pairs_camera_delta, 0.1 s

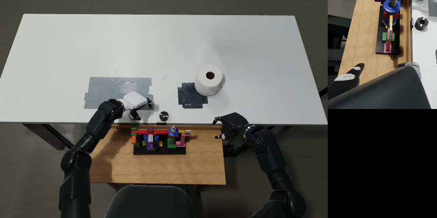R 219 89 1038, -64 38 66, -8 -89 44, 54, tips -16 76 196, -9 142 189, -19 101 133, -40 110 125, -61 122 120. L -83 16 1123, 53 67 53, 60 -73 32, 66, tips 62 73 159, 54 171 157, 50 112 118, 72 114 107, 94 120 97. Camera 1145, 0 -44 -90

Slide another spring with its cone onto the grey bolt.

R: position x=+0 y=+0 z=+0 rotation rx=+0.0 ry=+0.1 rz=+0.0 grip=+5 thumb thumb_x=+0 thumb_y=+0 thumb_z=+0 | L: position x=-20 y=-1 z=+20 rotation rx=-0.5 ry=-1.3 rz=-1.5 grip=+6 thumb thumb_x=+0 thumb_y=+0 thumb_z=+0 middle middle_x=+0 middle_y=+0 middle_z=+0 ring ring_x=+0 ring_y=+0 ring_z=+0
